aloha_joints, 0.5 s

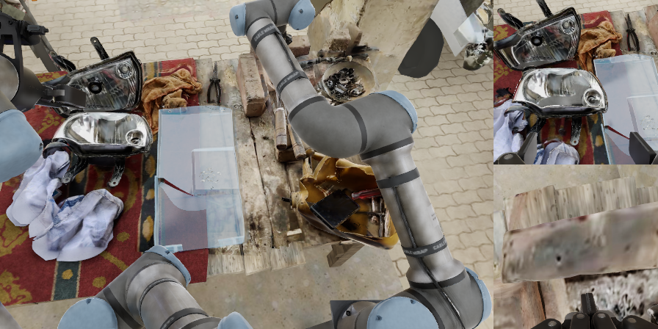R joints -68 -156 -20 -91 89 21, 880 -96 108, 6 0 -100, 1 -100 0, 2. L joints -45 -54 -110 -85 70 42, 377 363 429, 49 0 -87, -2 -100 -1, 88. Camera -38 17 923, 50 -2 -87, -1 -100 2
[-0.790, -0.935, -1.915, -1.483, 1.222, 0.733, 1.00, -1.183, -2.727, -0.346, -1.592, 1.548, 0.373, 0.02]

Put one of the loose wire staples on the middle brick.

[-0.790, -0.935, -1.915, -1.483, 1.222, 0.733, 1.00, -1.183, -2.729, -0.405, -1.533, 1.549, 0.372, 0.00]
